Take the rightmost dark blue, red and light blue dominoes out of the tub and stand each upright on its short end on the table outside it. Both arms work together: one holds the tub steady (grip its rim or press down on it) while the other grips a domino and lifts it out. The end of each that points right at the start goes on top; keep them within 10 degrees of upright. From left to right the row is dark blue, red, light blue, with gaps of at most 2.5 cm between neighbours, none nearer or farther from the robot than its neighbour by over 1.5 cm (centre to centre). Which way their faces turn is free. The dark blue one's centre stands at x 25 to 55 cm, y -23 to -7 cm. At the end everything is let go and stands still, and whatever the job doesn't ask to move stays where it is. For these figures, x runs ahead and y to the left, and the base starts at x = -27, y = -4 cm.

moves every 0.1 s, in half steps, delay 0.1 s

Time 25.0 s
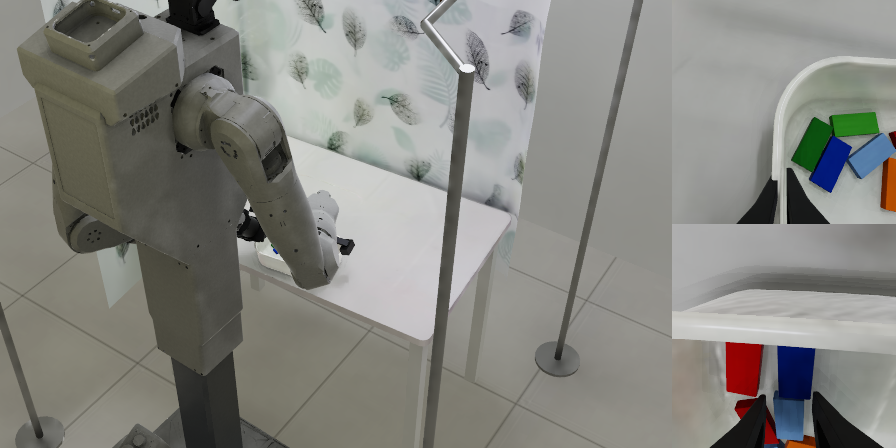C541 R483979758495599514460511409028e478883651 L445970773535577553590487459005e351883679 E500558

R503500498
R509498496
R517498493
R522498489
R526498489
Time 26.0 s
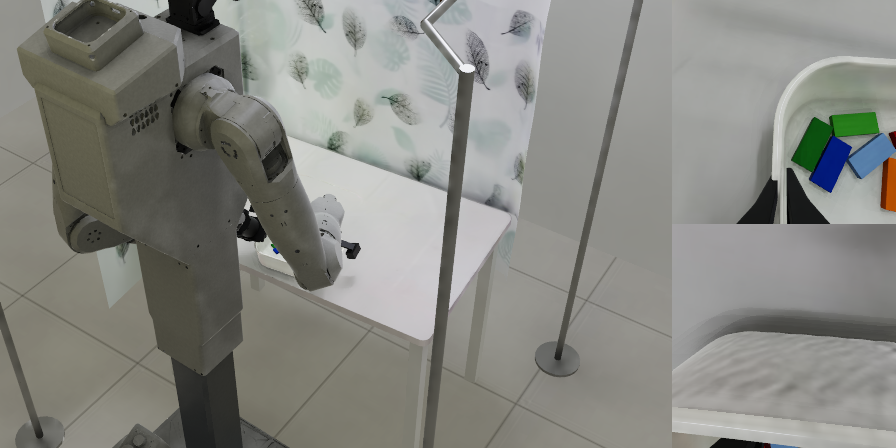C541 R487980756495599513461510409028e480882650 L445970773535577553590487459005e351883679 E500558

R511500495e493498497
R505502497
R498502497497500500494
R496500498499500498494
R499500498500500500475
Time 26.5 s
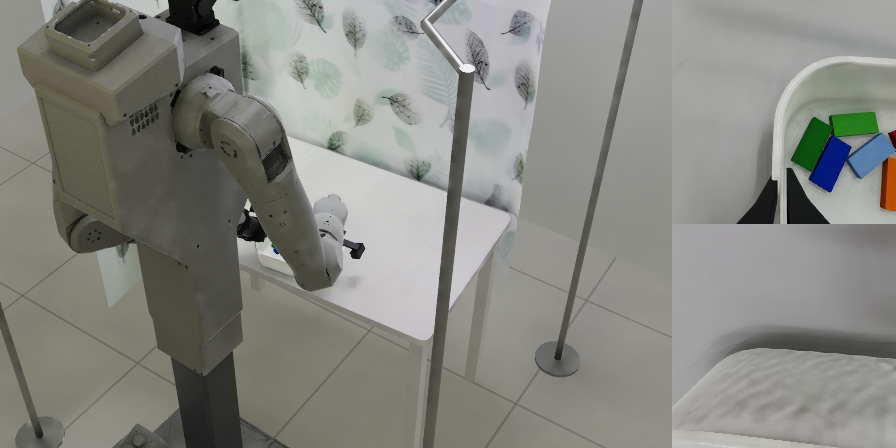C541 R490980756495599514460511409024e480882649 L446970773535577553590487459005e351883679 E500558

R502500499500500500478
R502500499500500500482
R502500499500500500482
R502498499500500500482
hold
R502492496497500500490
R503486493
R501472494
R500460500
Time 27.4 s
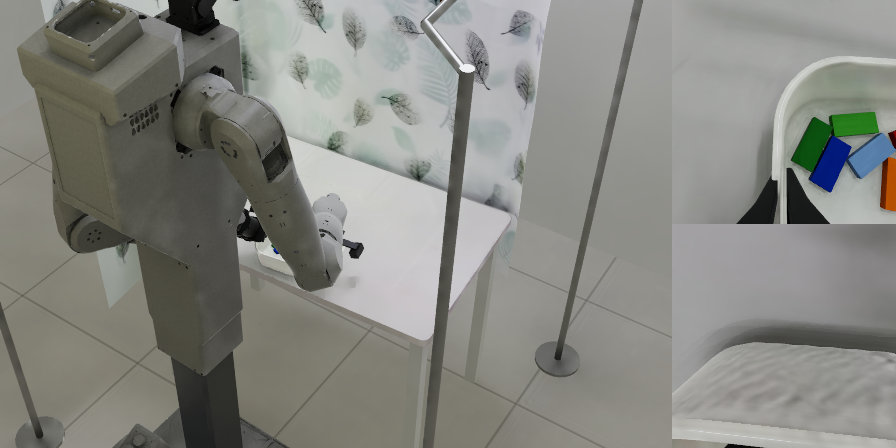C541 R489978755494599513460510409018e481882649 L446970773535577553590487459005e351883679 E500558

R500464500506490495490
R505472497513482493490
R508466501517476490490
R502462499519472489490
R498452497521470488490
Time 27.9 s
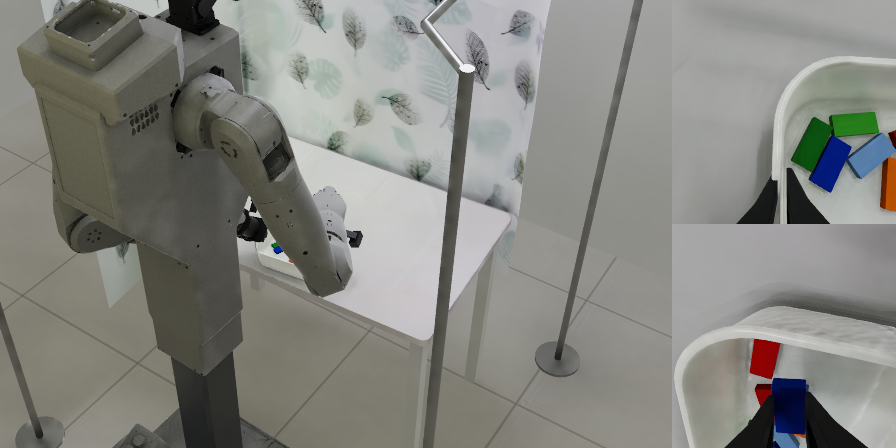C541 R488969757497597522473521406018e487881642 L446970773535577553590487459005e351883679 E500558

R503444498521470488490
R526438501522472486490
R544438503521472485490
R564450501520472480490
R580462504520474480490
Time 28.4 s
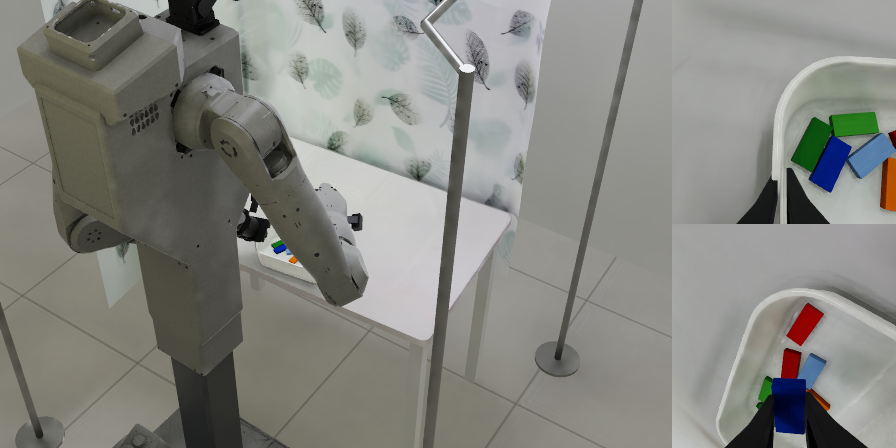C541 R490956758499591541501541409018e496877632 L446970773535577553590487459005e351883680 E500558

R580480504520474480490
R578494503519474479490
R567504501518476477490
R562508500518476477490
R553512501518476477490
